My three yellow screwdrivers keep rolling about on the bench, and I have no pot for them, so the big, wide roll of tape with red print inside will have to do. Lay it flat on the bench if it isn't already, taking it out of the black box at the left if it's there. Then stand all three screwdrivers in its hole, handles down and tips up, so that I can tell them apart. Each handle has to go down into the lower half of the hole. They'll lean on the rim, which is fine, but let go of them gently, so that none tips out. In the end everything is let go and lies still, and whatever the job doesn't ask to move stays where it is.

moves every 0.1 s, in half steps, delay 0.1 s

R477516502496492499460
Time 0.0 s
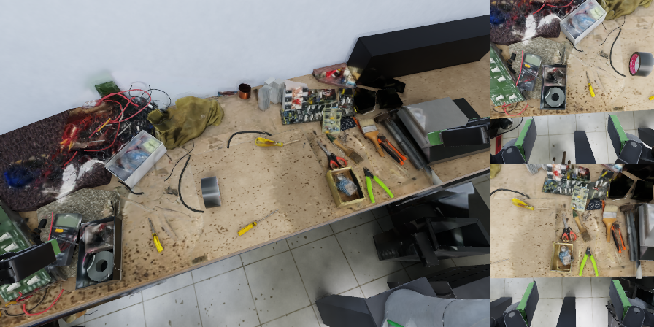C563 R597599318484587546595500532087e630555171 L413599261487588545596499529087e474553124

R453532504494482498460
R412558510489468495460
R379578517485456494472
R355592523482448491489
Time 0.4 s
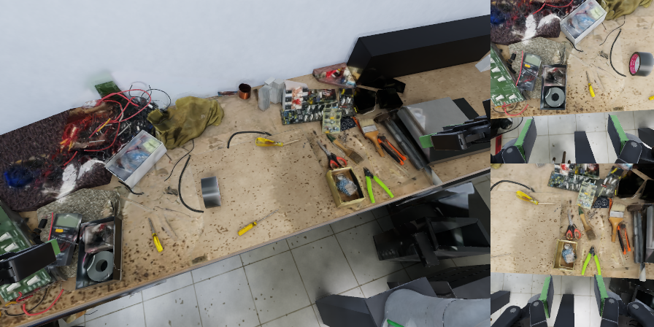C563 R591603317482589542592499540049e632552174 L413599261487588545596499529087e474553124

R344602526480446490500
R343604530480444488500
R344600533481444487500
R343594536485444488500
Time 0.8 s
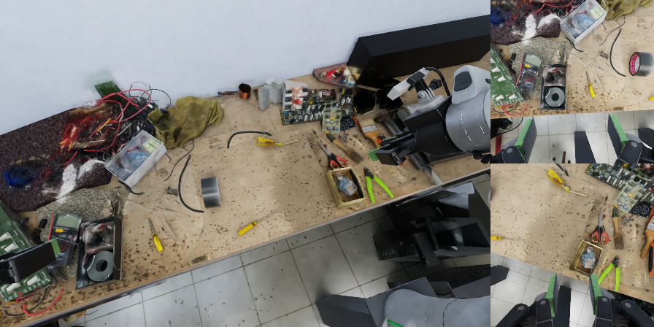C563 R567621318477593527575499566041e634539196 L413599261487588545596499529087e474553124

R342592540488444491500
R342594540493444496500
R344596541498444499500
R344598541502446507500
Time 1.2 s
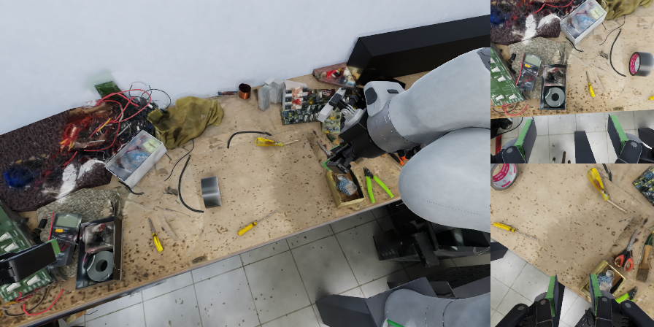C563 R547633320475595517556500583041e625530217 L413599261487588545596499529087e474553124

R344598541507446514500
R357590540507450521500
R369582539510454523500
R386570540510462523500
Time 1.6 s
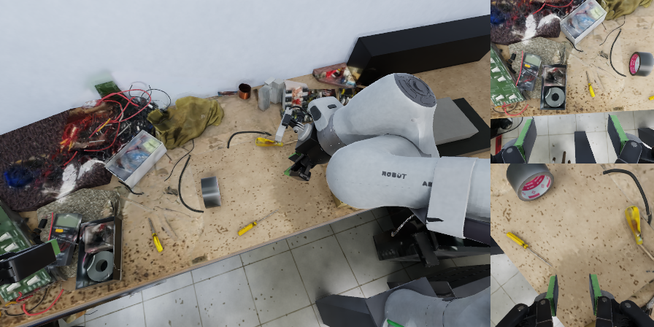C563 R525648322463592510531502595041e609528236 L413599261487588545596499529087e474553124

R396560538512466526500
R396556538510466532500
R420540534508474525500
R411544530506472531500
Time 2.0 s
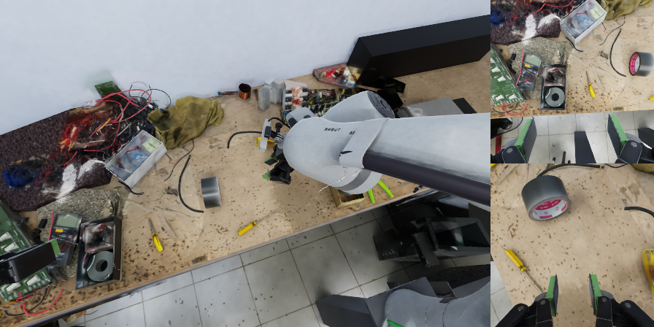C563 R511658324449586506513501599041e593531246 L413599261487588545596499529087e474553124

R393550527503466542500
R374562528501460556500
R379566534499462558500
R388570540498466555500
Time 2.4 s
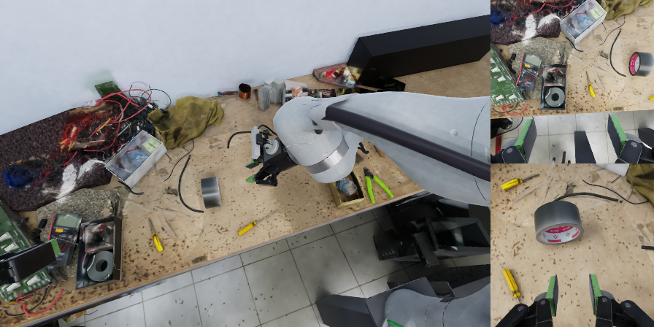C563 R498665324432573495494501600041e582537255 L413599261487588545596499529087e474553124

R409556538496474545500
R427540532497482534500
R448518525498490522500
R462498517500496515500
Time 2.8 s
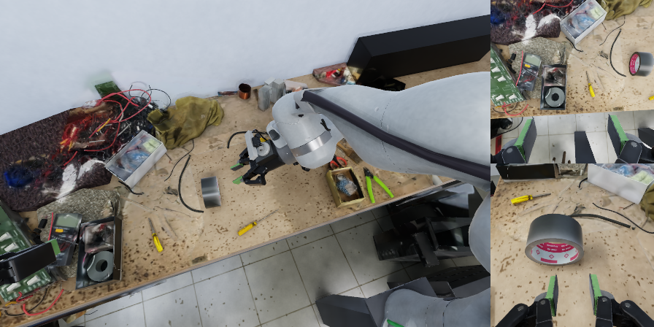C563 R487676328420557482480502598041e572548268 L413599261487588545596499529087e474553124

R474484512501498511500
R481480509502500509500
R485480508502500509500
R490484508502502509500
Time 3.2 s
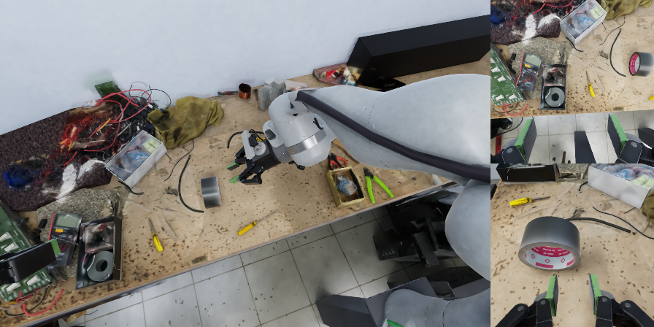C563 R485676329419556482479501598041e570551270 L413599261487588545596499529087e474553124

R492486506500502506500
R497492503
R498494501
R498496499
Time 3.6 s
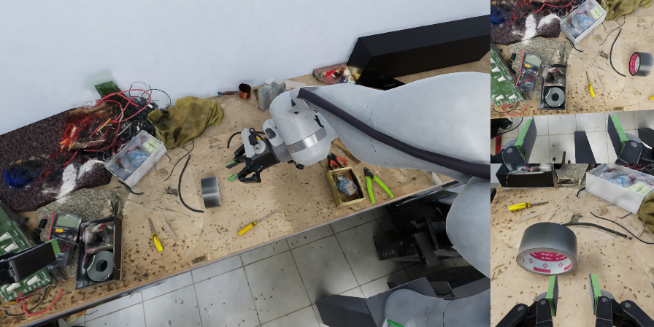C563 R483675330417553482479500598041e571551270 L413599261487588545596499529087e474553124

hold
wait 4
R485512496500502500500
R467526493500506500500
R455536490
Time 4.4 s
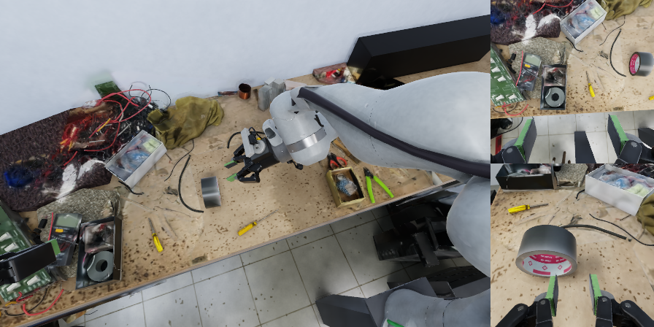C563 R482674329416552483480501598041e571551270 L413599261487588545596499529087e474553124

R449550490501504496500
R450556495502502494500
R451558499504502493500
R454556502504502493500
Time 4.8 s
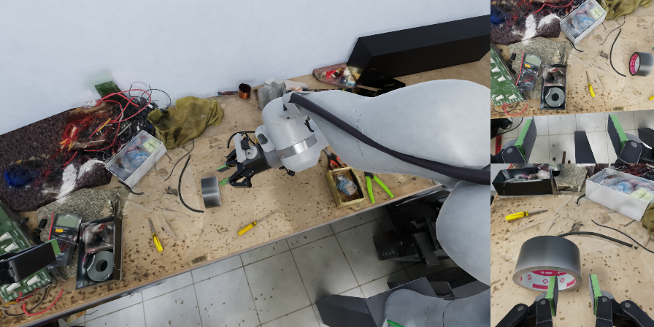C563 R476677326415551484482501598041e568553271 L413599261487588545596499529087e474553124

R457552505504502493500
R471542507503500495500
R481534507503500495500
R491526510503502495500
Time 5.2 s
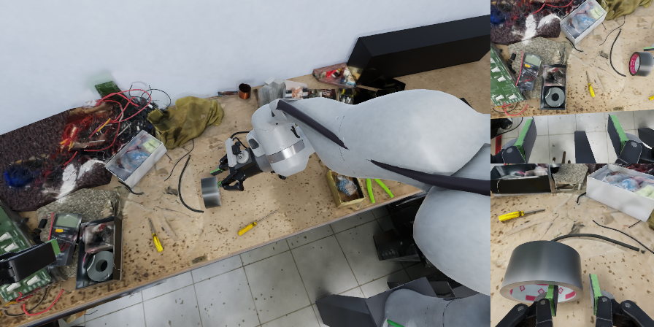C563 R470681326416551484482501598041e565556271 L413599261487588545596499529087e474553124

R495522509502502494500
R496520507502502494500
R496522507502502494500
R497520505
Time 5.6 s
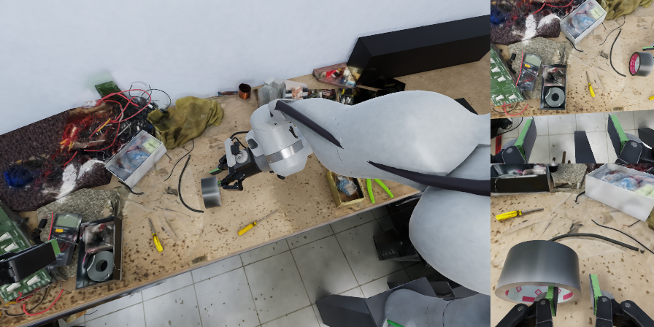C563 R470682327416552485482500598041e564557272 L413599261487588545596499529087e474553124

R495516503
R498510501
R499504502
hold
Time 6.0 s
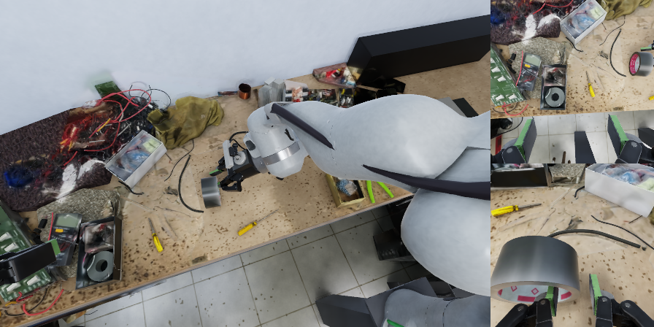C563 R469684326417553485482500598041e563559272 L413599261487588545596499529087e474553124

R501496502
R504496501
R502496501
R502496499
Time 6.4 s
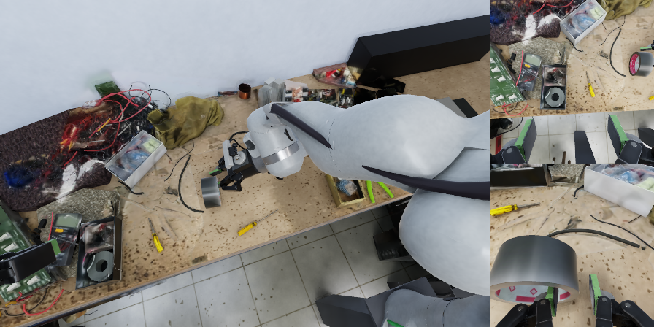C563 R469684327417553485483500598041e563559272 L413599261487588545596499529087e474553124

R501496498
R501496496
R501496496
R501496496
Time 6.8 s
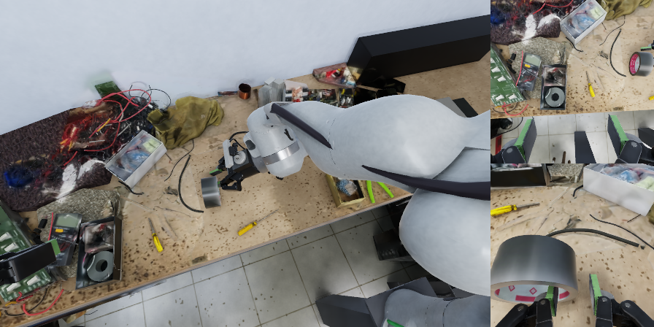C563 R470684327417553485483500599041e563559272 L413599261487588545596499529087e474553124

R501496498
R502496499
R502496499
R502496499
R501496498
R501496498
R501496498500498500460
R501496498500498500460
R501496496500498500460
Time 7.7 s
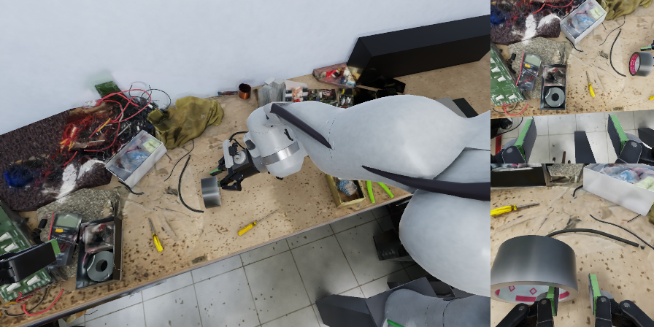C563 R470684327417553486483500599023e563559272 L413599261487588545596499529087e474553124

R501498496500498500476
R503500497500498500485
R503500497500498500485
R503500497500498500485
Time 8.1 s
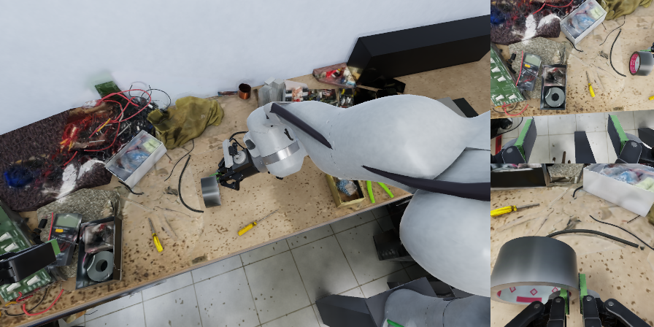C563 R469684327417553486483500599014e563558272 L413599261487588545596499529087e474553124

R503500497
R503500497
R503500497
R503500497
R503470497501500498490
R505442497501502496490
R512430493502516478490
R522428489505528458490
R528436481505538441490
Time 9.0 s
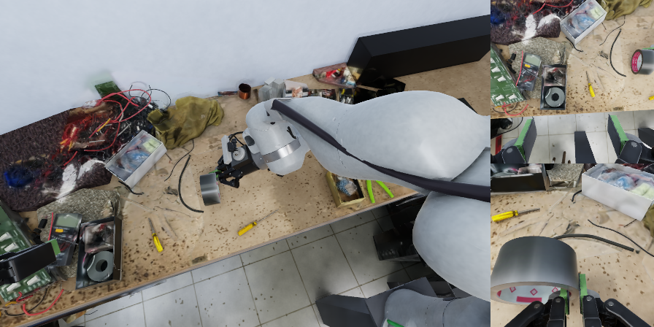C563 R470678328420559489488501599014e565554267 L413599261487588545596499529087e474553124

R529440470505542435490
R526448472502542438490
R528462481499538448490
R527476493500530463490
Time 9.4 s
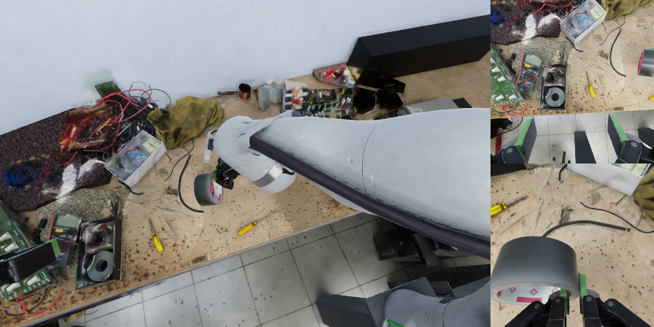C563 R473669323443582502506502600014e567545255 L413599261487588545596499529087e474553124

R529482501499530465490
R530480504498532460490
R525480499495534457490
R515480492495528465490
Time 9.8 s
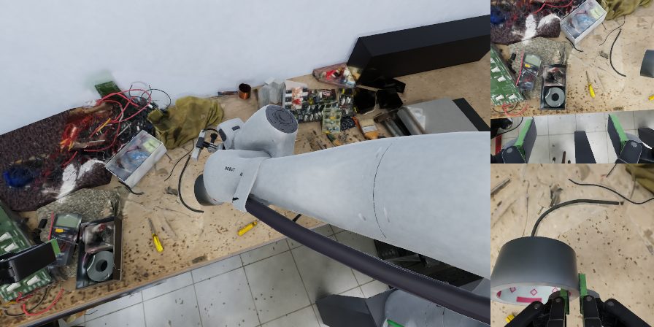C563 R478667323463592507521501598014e566543248 L413599261487588545596499529087e474553124

R512478487492530461490
R511484490487534455490
R509488496481540447490
R501502502480542445490
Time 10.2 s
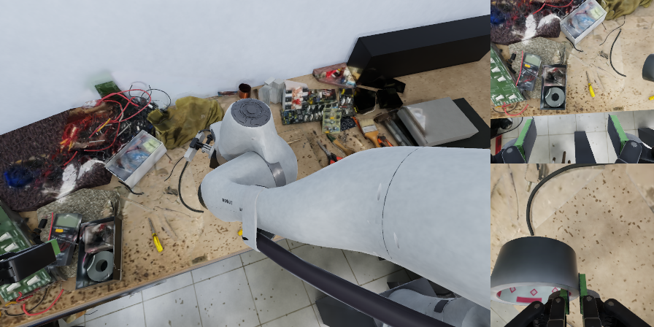C563 R483666318483598503536503593014e565543244 L413599261487588545596499529087e474553124

R495520509478542442490
R492540514477542440490
R490552516473540439490
R489560518470538442490
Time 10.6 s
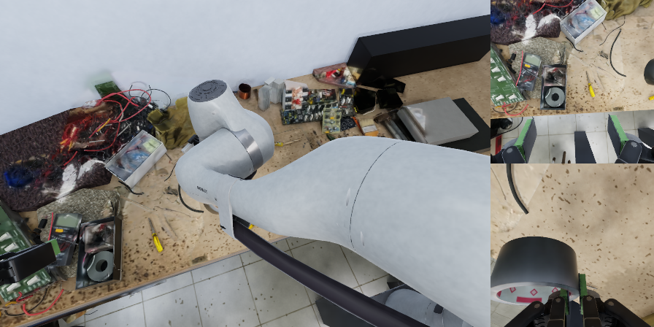C563 R489665313514598484560504580014e556551246 L413599261487588545596499529087e474553124

R486562515465538447490
R477574510467532460490
R468586504470526473490
R460592504480516488490
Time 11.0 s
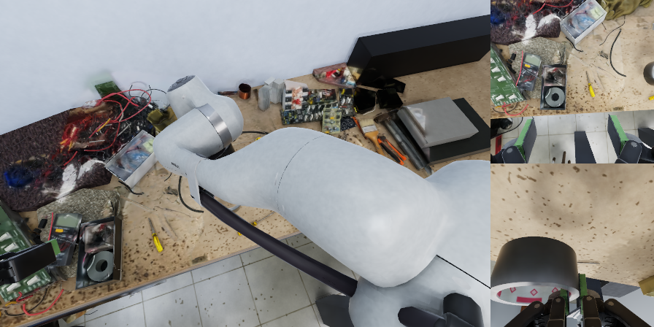C563 R494671314534588467573498568014e547566255 L413599261487588545596499529087e474553124

R457590499488508499490
R454574494493502504490
R455556490494500507490
R453542489495500509490
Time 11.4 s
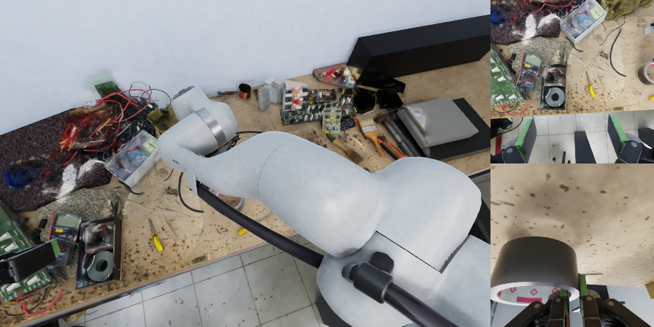C563 R494682315538584461576496565014e543578262 L413599261487588545596499529087e474553124

R455538492495502509490
R458532495495502509490
R460530495495502511490
R460528495495502511490
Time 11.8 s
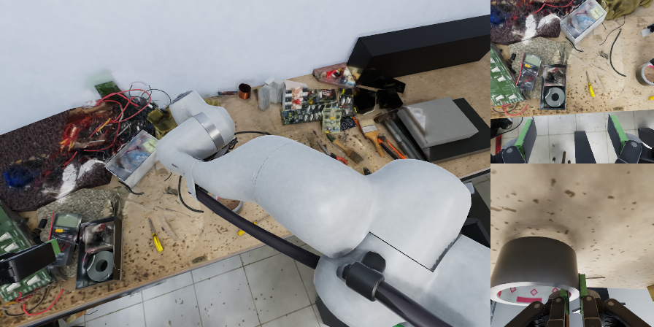C563 R494683315539583461576495565014e542580262 L413599261487588545596499529087e474553124

R460526495495502511490
R460526495495502511490
R460526495495502511490
R465524499497500510490
R474518503500500506490
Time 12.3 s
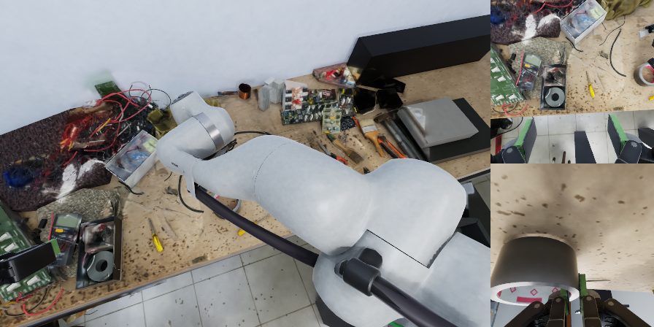C563 R491686314536584458577499564014e542581263 L413599261487588545596499529087e474553124

R484510504
R489504503
R496504501
R498504499
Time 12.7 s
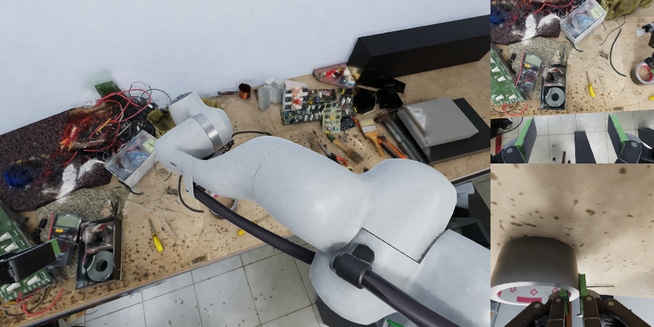C563 R489686315534584459577500564014e542583264 L413599261487588545596499529087e474553124

R500504500
R500504500
R500504500
R500504500
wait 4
R500504500500500500525
R500504500500500500525
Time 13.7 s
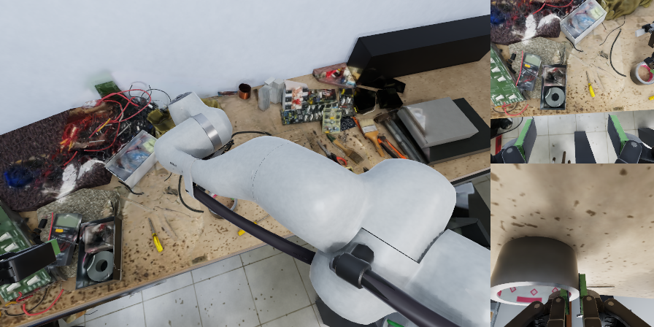C563 R489686315534584459577500564014e542583264 L413599261487588545596499529087e474553124

R500504500500500500525
R502500499498500499515
R505492497
R502486499
